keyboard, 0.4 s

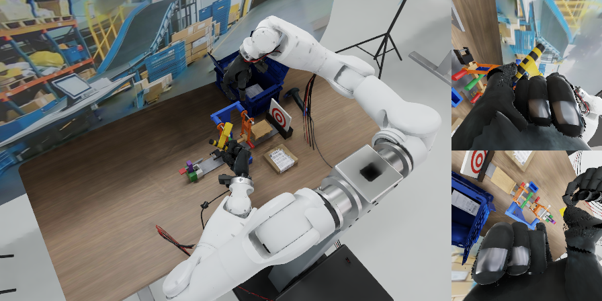R 48 843 748, 5 70 -71, 55 -61 -57, 39, tips -21 -115 193, -16 -172 193, -19 -128 102, 4 -122 105, 16 -120 95. L 2 963 612, -61 39 69, 43 -56 70, 15, tips -13 120 192, -16 151 194, -21 118 118, -1 114 120, 10 115 110. Camera 1187, 0 85 53, 100 0 0

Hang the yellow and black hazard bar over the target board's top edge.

R> a5 f14 s25 l1 x2 L> d28 r14 w21 i4 j2 x15
